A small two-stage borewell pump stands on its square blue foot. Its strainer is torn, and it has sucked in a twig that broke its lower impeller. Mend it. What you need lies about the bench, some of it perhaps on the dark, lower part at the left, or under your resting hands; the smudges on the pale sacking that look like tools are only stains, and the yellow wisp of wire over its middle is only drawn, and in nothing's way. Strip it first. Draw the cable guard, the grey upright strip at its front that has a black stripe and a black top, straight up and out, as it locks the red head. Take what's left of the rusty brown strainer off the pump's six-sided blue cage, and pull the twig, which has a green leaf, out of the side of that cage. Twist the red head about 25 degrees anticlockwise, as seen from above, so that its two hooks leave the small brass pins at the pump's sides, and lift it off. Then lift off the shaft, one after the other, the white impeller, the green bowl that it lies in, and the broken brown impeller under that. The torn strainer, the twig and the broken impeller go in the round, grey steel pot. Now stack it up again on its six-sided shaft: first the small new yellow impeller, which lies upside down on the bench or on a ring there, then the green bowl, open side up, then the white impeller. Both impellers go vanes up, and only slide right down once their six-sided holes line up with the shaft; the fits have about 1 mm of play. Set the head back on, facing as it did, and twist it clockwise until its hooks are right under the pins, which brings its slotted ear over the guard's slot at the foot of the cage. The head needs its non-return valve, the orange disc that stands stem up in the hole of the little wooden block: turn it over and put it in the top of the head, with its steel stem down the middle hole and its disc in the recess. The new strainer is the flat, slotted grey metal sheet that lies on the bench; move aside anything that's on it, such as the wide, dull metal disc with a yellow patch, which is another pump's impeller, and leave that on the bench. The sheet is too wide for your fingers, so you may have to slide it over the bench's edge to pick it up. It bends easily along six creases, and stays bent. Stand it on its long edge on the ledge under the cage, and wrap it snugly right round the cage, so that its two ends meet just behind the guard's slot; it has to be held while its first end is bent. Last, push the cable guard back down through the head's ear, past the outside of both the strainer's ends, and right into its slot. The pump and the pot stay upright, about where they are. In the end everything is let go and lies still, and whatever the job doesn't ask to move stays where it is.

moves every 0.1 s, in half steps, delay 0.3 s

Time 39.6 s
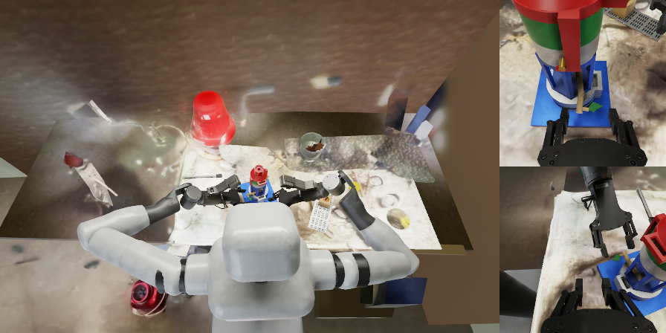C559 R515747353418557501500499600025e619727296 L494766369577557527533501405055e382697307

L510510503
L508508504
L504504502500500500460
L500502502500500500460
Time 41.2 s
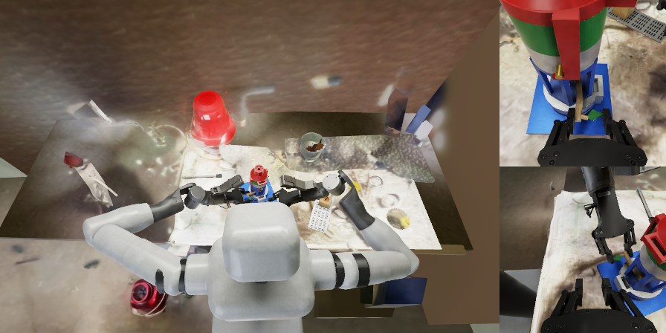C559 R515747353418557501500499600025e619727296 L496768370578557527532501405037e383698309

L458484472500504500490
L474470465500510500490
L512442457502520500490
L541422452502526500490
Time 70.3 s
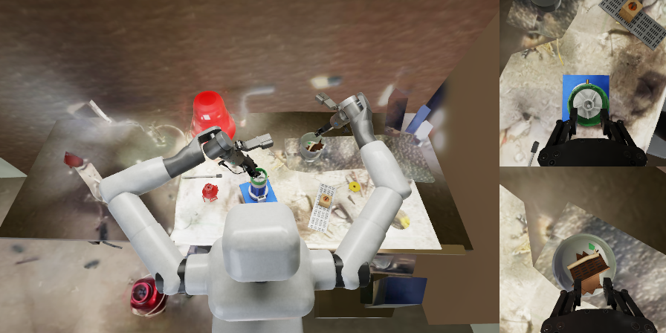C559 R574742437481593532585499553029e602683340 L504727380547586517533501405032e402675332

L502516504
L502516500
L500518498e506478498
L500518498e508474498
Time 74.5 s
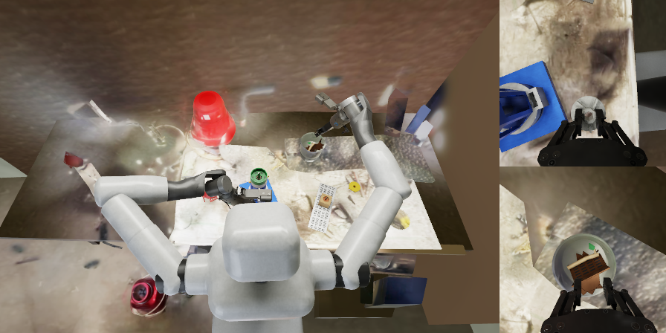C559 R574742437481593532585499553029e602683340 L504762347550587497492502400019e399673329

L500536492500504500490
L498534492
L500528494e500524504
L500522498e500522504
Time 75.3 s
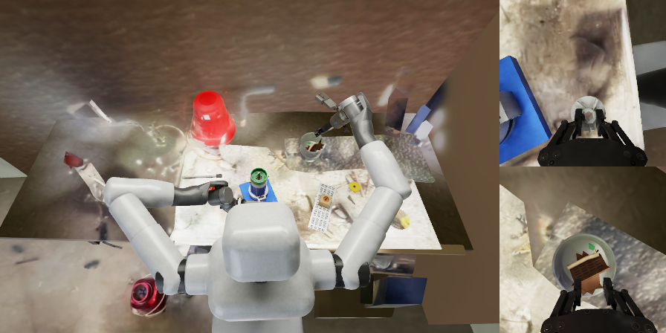C559 R574742437481593532585499553029e602683340 L503776343549587493486500401019e400680332

L500514500
L500508500500502500514
L500504500500502500513
L500502500500500500510
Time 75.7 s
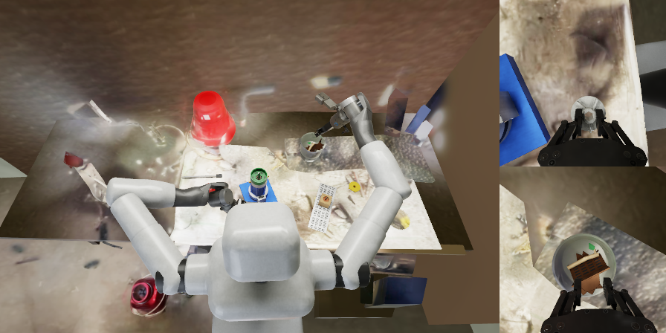C559 R574742437481593532585499553029e602683340 L503778343549587494486501401019e401682332

hold
hold
hold
hold
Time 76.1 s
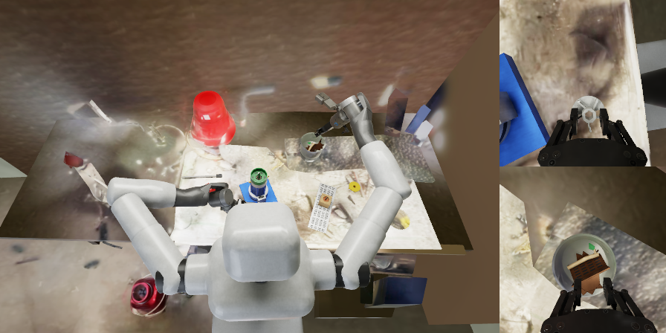C559 R574742437481593532585499553029e602683340 L503779343549587494486501401030e401682333

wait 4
L500480498
L500462498
L495424512502494494500
L489398521502488492500
L492386534503478488500
L496386540505472484500e451494441
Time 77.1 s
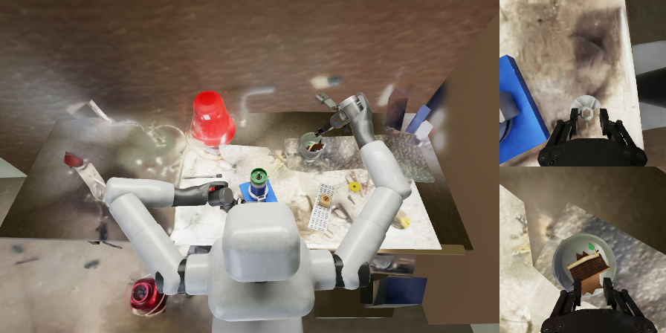C559 R574742437481593532585499553029e602683340 L503776342549587493486500401030e400681332

L496388544505470482540e455502442
L498388542505470482540
L495390548505470482530
L495394554505470482512
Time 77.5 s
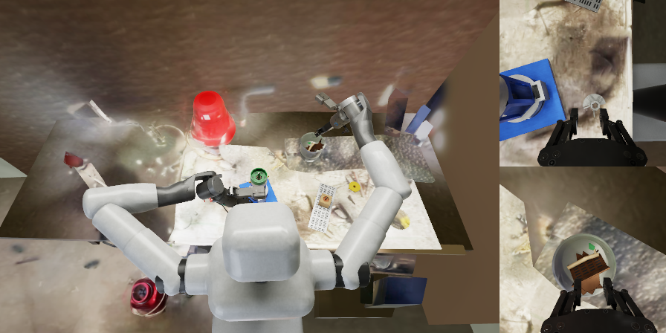C559 R574742437481593532585499553029e602683340 L501753348557582503504501400036e390676320

L491432565505482490500
L490466569504494498500
L491484563e511506519
L495486548e509508518
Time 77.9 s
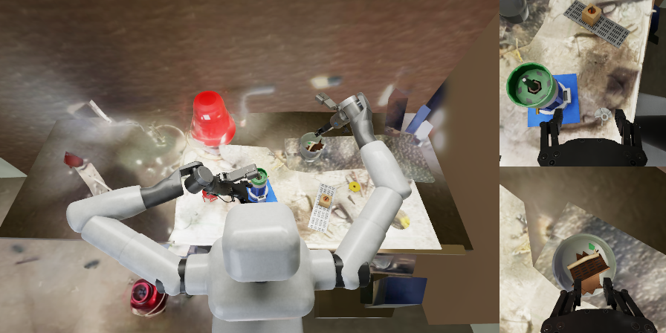C559 R574742437481593532585499553029e602683340 L500733358565574516524500403072e385675313

L498492536500496496500
L498496532502494496500
L498500528502494496500
L497500522
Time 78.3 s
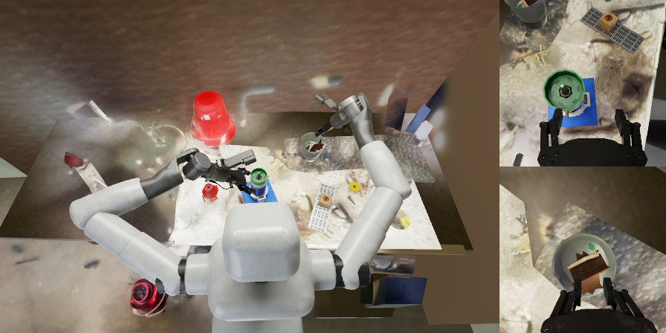C559 R574742437481593532585499553029e602683340 L499729369565574518526501404072e387675315

L497500518500496498500
L499498516
L499498516500496498500
L499498516
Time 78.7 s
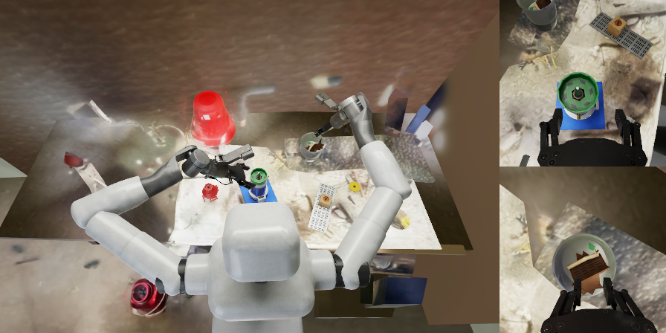C559 R574742437481593532585499553029e602683340 L498729374566572521530501405072e387676316

L501498512500498498500
L500498506
hold
hold
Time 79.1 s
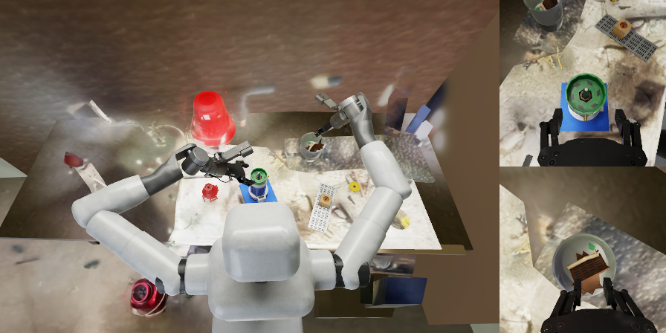C559 R574742437481593532585499553029e602683340 L498729377566572523532501405072e387676316

hold
L506508506500516498500
L513516509500532498500
L513524515500536500500
L513522515500536502500
L515524513498534502500
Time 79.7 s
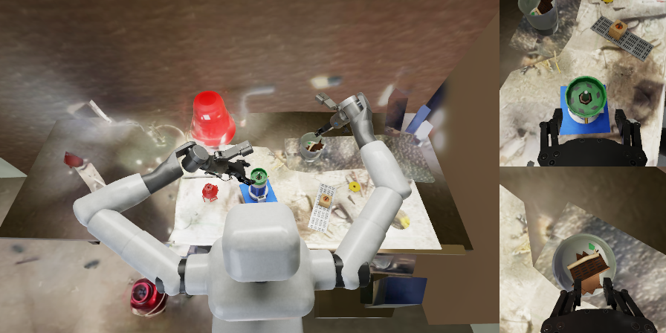C559 R574742437481593532585499553029e602683340 L499730377569570517524501403072e389676318

L517524511500532500500
L517524509500516500500
L514520505
L514516499
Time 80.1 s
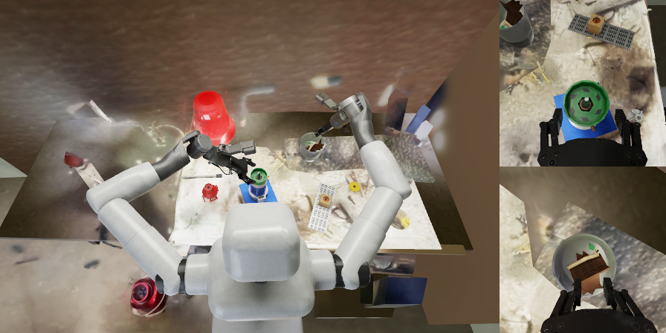C559 R574742437481593532585499553029e602683340 L502733379571571500500500400072e395676326

L508508500
L508508498
L510508499
L512510497
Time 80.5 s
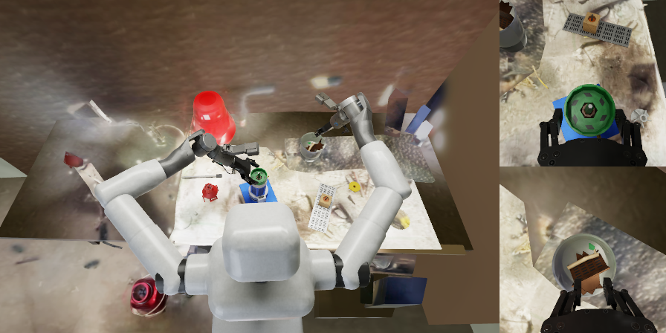C559 R574742437481593532585499553029e602683340 L505737380570571495493501400072e399677330

L512510497
L510510499
L506506500500500500460
L502502500500500500460
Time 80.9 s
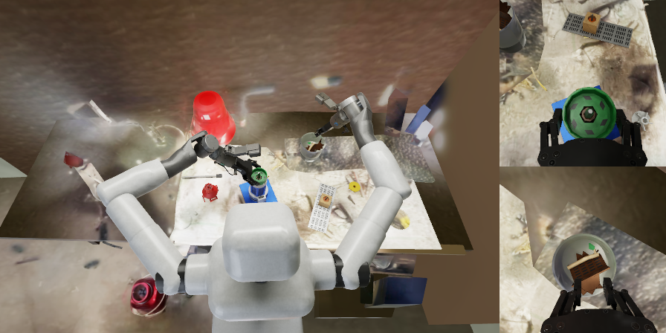C559 R574742437481593532585499553029e602683340 L506739380571571496493501400072e400678331

L502500500500500500460
L502500500500500500460
L502500500500500500460
hold
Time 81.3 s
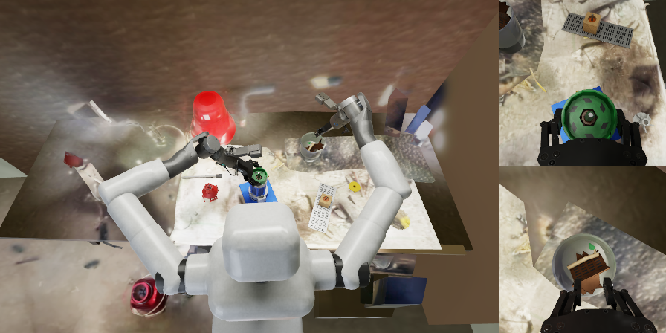C559 R574742437481593532585499553029e602683340 L507740380571571495493501400070e400678331

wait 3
L500480500
L500462500
L500420500
L498392500
L475424487
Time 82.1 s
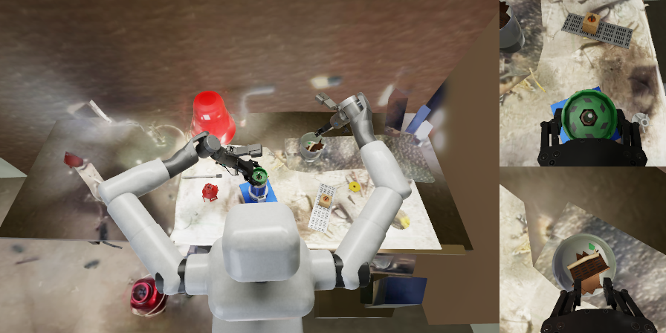C559 R574742437481593532585499553029e602683340 L507738380570571495493500400070e400677331

L450470471502498500490
L440498461500496500490
L442502459e447522445
L440508459500496500490e449526441
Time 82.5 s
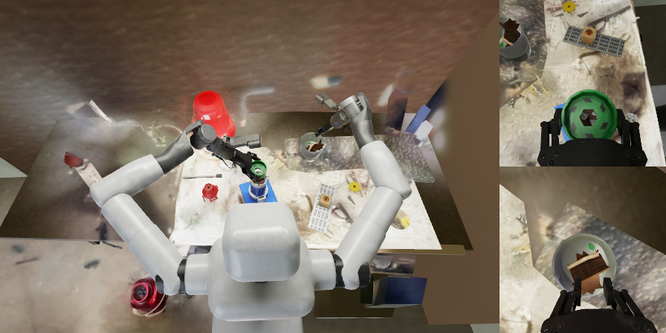C559 R574742437481593532585499553029e602683340 L504724378571571495493500400070e397672327

L442512457
L462508472
L462510472502496500490
L450514465
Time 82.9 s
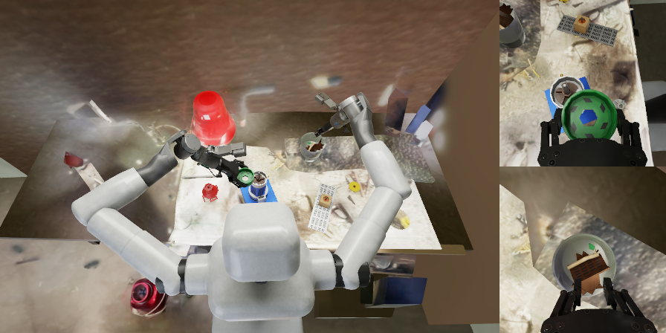C559 R574742437481593532585499553029e602683340 L492725370571571497496500400070e387675316

L442520459500496500490
L465512474
L469522478500498500490
L460536472502496500490
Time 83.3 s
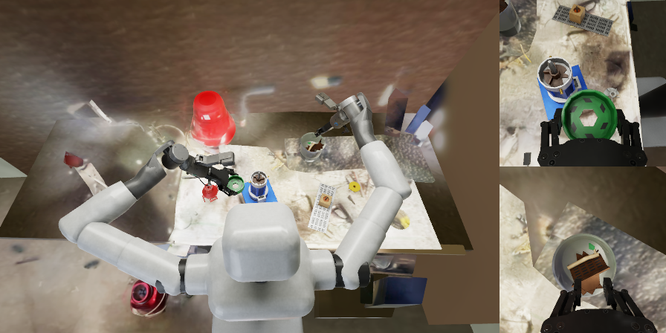C559 R574742437481593532585499553029e602683340 L483728363571571499498500400070e381678305

L452546465
L471530476
L479538481498496500490
L477556483
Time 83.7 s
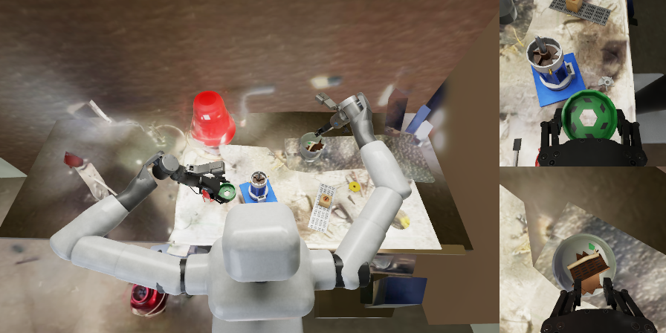C559 R574742437481593532585499553029e602683340 L475734358571571501501501400070e377682295

L475568479498496500490
L483542485
L489544487498496500490
L489560491
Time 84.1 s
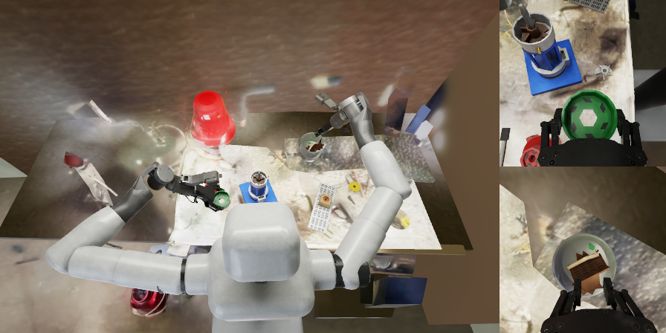C559 R574742437481593532585499553029e602683340 L470743354570571503503501400070e375685289

L487574485498496500490
L489548491
L489548491
L488560495500498500490
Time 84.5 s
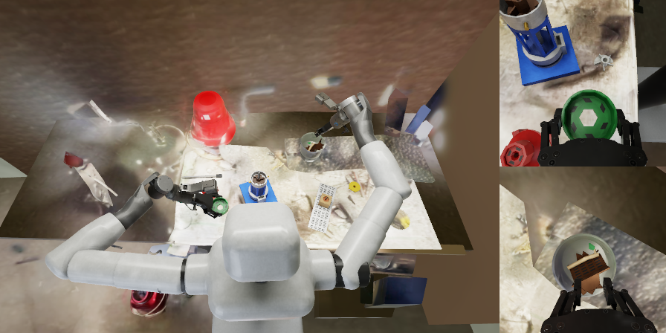C559 R574742437481593532585499553029e602683340 L468752353570571504505501400070e375687286

L487568489498496500490
L491548490
L494540492
L496538496
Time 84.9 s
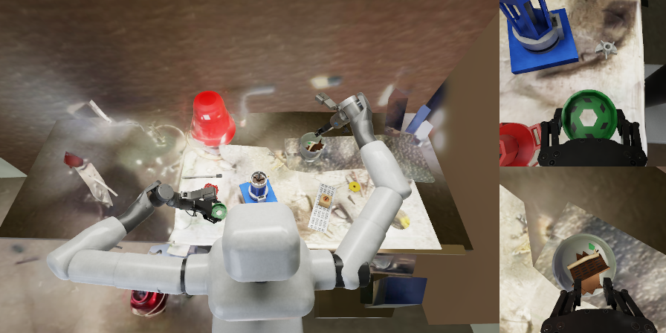C559 R574742437481593532585499553029e602683340 L465764351570571506507501400070e375688286

L496536494
L498528496e500512502
L498516498e500512498
L500512498
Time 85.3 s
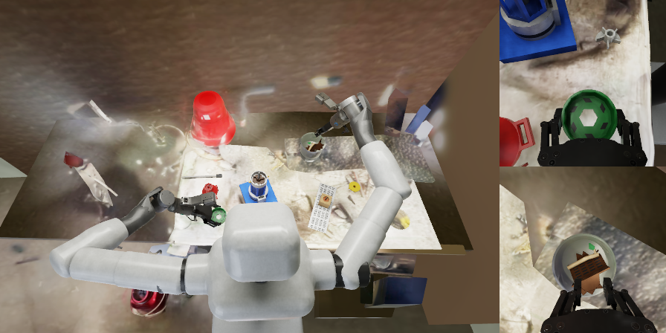C559 R574742437481593532585499553029e602683340 L464774350570571506508501400070e375689288

L498514498
L500516500
L500516500
L500516498
